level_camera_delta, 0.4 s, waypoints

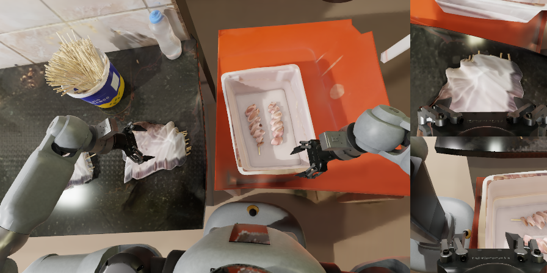R 127 858 132, -49 86 -9, -9 5 99, 65. L -344 865 220, 40 91 14, 34 0 -94, 102. Camera 973, -17 95 26, 98 17 0

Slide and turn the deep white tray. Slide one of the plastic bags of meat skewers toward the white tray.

R502568493501498486490 L582529506502500496500
